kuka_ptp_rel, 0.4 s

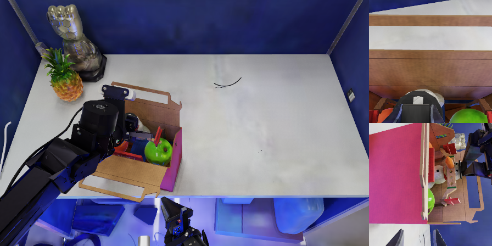R joints 87 74 41 12 57 -61, 174 23 220, 86 46 -23, 30 -8 95, 25. L joints -33 82 78 -33 -13 -8, 381 111 264, 76 -24 -61, -30 -95 0, 24. Camera 4 -4 846, 52 -4 -85, -7 -100 0

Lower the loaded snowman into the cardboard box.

R: GRIP(26.4)
L: PTP_REL {A1 0.21, A2 -0.53, A3 -7.99, A4 7.50, A5 0.15, A6 0.15}
L: GRIP(0.0)
